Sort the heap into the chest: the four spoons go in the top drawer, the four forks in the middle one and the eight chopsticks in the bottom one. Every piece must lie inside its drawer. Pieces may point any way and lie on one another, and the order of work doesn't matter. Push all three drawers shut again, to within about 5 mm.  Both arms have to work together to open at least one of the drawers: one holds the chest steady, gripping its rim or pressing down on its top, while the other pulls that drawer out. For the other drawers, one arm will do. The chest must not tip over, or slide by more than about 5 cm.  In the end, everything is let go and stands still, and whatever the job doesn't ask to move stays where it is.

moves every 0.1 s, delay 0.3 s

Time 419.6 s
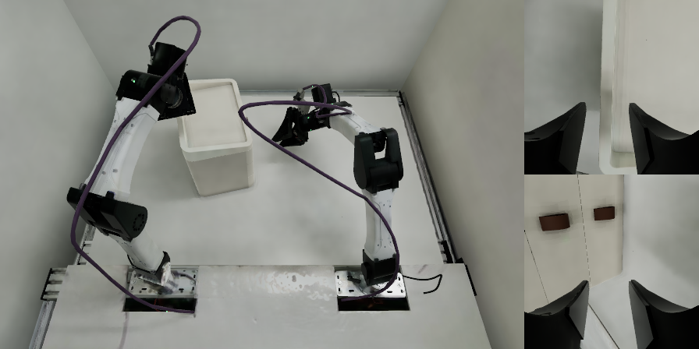C560 R516713403417555513556582512040 L446662390482574565596500527045

R503499502 L499492495
R503499502 L498492496
R502499502 L498492496
L498492496
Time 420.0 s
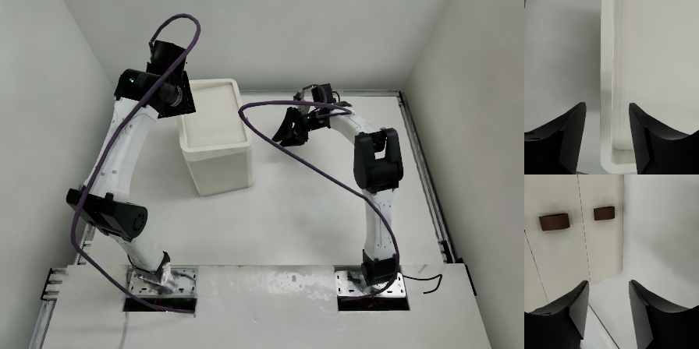C560 R517713403417555513556582512040 L446660390482573566597500525045

L498493496
L498493496
L498493497
L498493497
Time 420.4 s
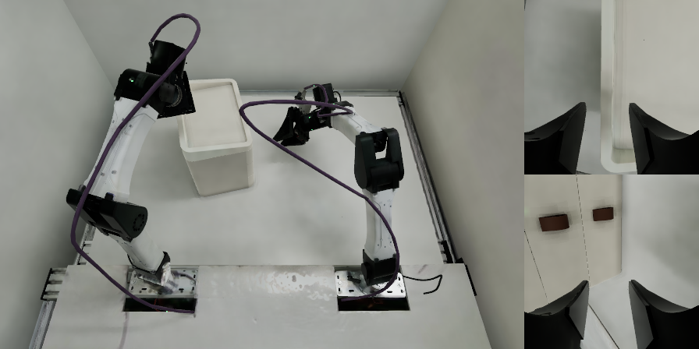C560 R517713404417555513556582511040 L446660390482573566597501525045

L498493496
L498493497
L498493497
L498493496
L498493497
L498493497
L498493497
L498493497
L498493497
L498493497
L499493497
L499495497
L500497499
L500500500
L500502500
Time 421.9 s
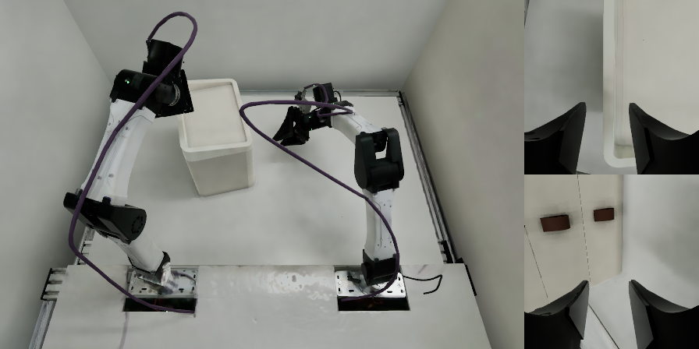C560 R517712404417555514556582512040 L446657389483572567597500525045

done
